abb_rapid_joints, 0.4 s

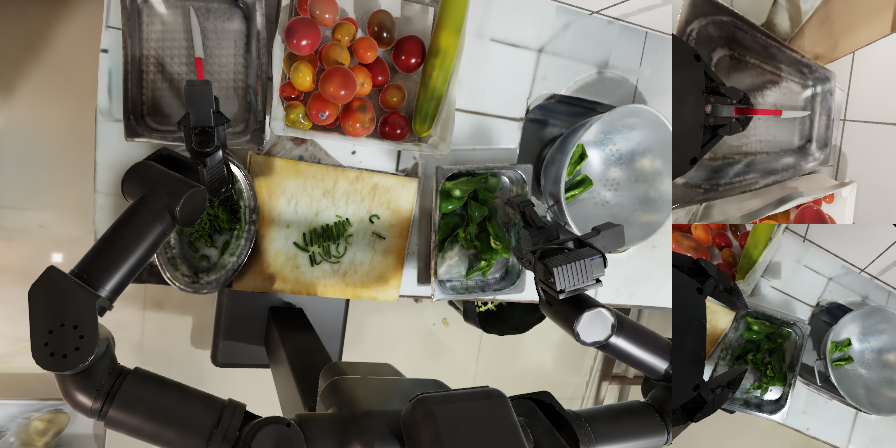R joints 69 -102 -66 -148 -164 -45 -84, 360 -290 336, 21 -13 -97, -89 -44 -14, 103. L joints 116 109 96 -101 111 18 43, 530 387 169, 57 12 -81, 21 -98 0, 16. Camera 385 339 1195, -8 -26 -96, 14 -96 25
T_ROB_R: MoveAbsJ [68.5,-101.7,-66.4,-148.5,-163.9,-44.9,-83.8], vmax, fine, tool0;
T_ROB_R: g_MoveTo 102.9;
T_ROB_L: MoveAbsJ [116.1,108.5,95.7,-101.0,110.9,18.0,43.4], vmax, fine, tool0;
T_ROB_L: g_MoveTo 16.0;

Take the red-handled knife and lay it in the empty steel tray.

T_ROB_R: g_MoveTo 103.0;
T_ROB_L: MoveAbsJ [116.6,109.7,95.1,-99.3,110.5,17.4,42.6], vmax, fine, tool0;
T_ROB_L: g_MoveTo 0.0;
